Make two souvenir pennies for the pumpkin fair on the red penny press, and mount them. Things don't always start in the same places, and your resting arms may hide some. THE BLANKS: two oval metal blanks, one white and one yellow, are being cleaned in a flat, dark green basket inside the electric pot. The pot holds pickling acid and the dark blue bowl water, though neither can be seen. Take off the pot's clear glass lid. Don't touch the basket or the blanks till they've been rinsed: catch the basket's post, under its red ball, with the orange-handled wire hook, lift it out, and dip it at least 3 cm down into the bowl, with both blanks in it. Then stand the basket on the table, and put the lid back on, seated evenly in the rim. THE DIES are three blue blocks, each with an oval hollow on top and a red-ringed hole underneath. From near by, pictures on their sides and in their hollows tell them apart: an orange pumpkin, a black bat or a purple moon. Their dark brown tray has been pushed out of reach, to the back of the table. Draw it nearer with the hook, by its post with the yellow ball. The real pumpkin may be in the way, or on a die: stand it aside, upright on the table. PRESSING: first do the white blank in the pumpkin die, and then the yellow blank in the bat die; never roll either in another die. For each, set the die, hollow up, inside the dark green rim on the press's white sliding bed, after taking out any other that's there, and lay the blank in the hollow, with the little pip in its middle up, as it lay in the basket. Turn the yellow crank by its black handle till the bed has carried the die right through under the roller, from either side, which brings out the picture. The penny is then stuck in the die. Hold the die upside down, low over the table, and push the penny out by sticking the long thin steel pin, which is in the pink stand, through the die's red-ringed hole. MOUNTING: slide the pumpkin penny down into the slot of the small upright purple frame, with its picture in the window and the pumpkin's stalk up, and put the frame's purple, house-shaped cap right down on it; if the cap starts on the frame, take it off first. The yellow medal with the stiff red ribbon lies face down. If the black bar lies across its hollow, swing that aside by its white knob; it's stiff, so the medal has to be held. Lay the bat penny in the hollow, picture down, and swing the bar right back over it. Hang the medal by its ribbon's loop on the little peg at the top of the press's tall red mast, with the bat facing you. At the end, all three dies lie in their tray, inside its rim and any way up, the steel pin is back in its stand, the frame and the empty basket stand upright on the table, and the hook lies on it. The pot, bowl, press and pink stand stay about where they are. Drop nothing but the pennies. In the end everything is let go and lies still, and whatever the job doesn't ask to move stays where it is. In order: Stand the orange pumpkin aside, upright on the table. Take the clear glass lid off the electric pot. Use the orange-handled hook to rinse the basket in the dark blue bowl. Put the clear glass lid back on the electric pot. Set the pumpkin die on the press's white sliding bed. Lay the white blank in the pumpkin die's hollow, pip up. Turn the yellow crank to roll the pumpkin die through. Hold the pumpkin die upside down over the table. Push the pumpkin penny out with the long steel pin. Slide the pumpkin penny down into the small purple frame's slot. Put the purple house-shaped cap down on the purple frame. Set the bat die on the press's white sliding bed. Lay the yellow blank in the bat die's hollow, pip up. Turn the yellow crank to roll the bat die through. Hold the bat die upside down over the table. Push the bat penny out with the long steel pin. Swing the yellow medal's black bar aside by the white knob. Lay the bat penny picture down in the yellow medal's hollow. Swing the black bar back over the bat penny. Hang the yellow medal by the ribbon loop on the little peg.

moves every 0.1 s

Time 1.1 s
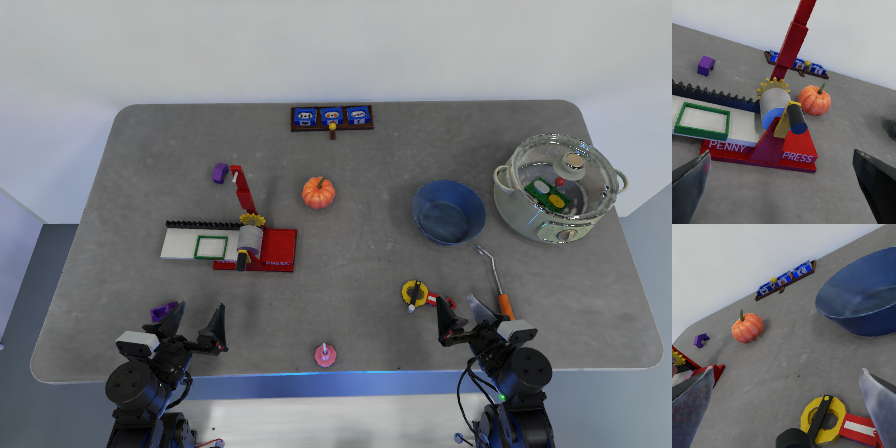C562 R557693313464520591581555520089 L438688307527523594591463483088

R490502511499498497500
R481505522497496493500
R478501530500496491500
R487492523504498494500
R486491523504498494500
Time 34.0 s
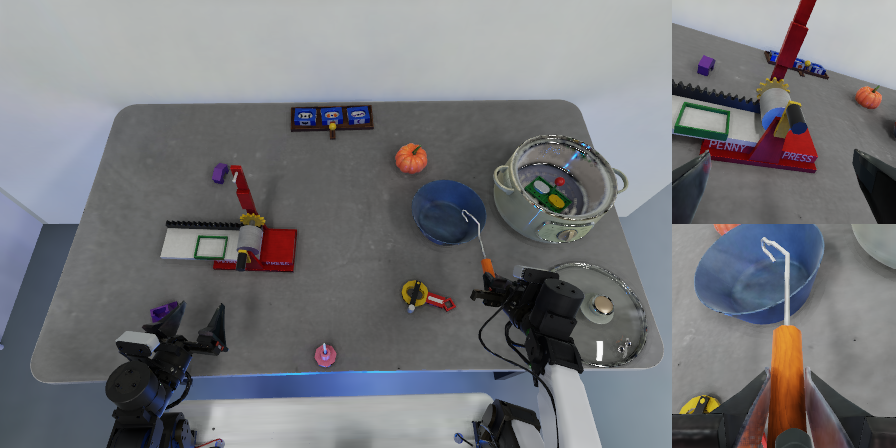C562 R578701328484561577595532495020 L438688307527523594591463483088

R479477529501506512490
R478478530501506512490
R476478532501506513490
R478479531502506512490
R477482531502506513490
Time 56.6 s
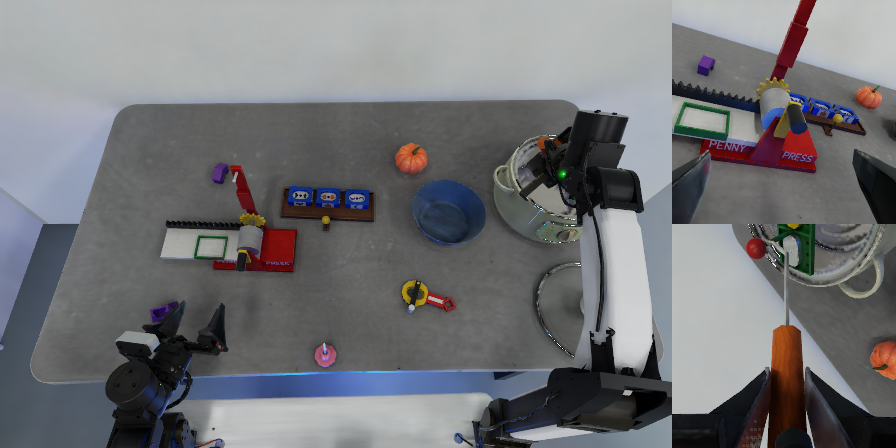C562 R595650368520564575438567460020 L438688307527523594591463483088

R477502489498496500490
R478504489498495500490
R473506485498492500490
R471504485499491500490
R469503486499490500490
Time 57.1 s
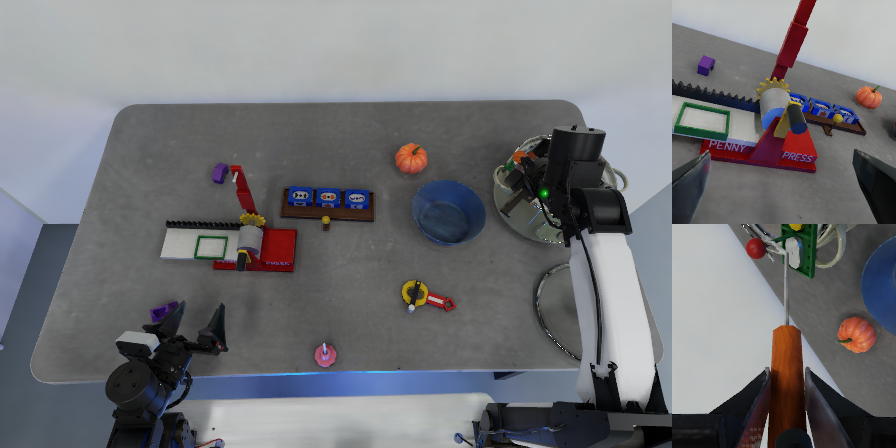C562 R583650361511564576443567452020 L438688307527523594591463483088

R467505485498489500490
R470504486498490500490
R469504486498490500490
R466505484498489500490
R470505485499490500490
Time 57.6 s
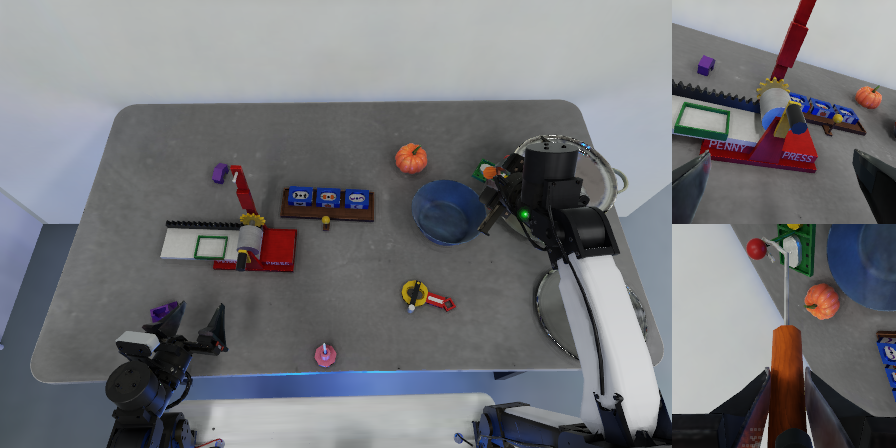C562 R567650354498564577452567443020 L438688307527523594591463483088

R471506485499490499490
R468508485499489499490
R474506489499492499490
R479512491499493500490
R480520491499494500490
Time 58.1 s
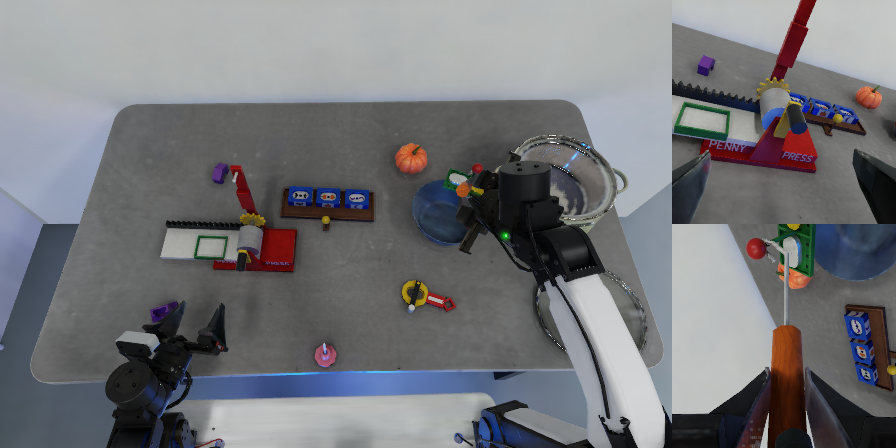C562 R555653348487565575461566436020 L438688307527523594591463483088

R484531492499495500490
R489536496500497500490
R495524499
R498523501
R500527502
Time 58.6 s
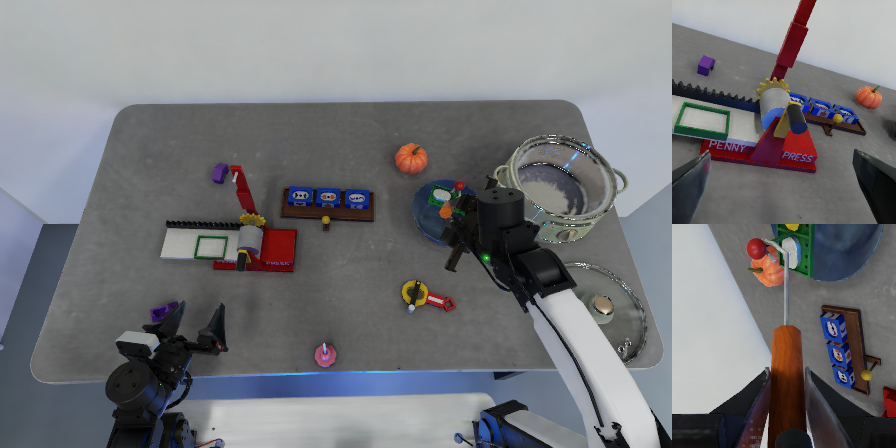C562 R551667346484565574464566434020 L438688307527523594591463483088

R500528501
R500524501
R499520502
R500520501
R500514501
